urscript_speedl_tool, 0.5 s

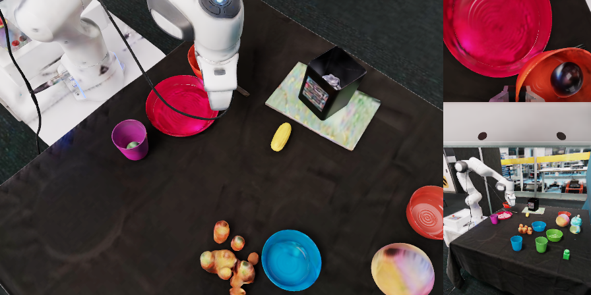R -17 664 529, -5 98 21, -11 -22 97, 3. Camera 775, 0 89 46, 100 0 0

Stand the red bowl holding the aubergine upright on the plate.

speedl(in_tool([0.096, -0.098, 0.013, 0.00, 0.01, -0.01]), a=5)
rq_move(255)
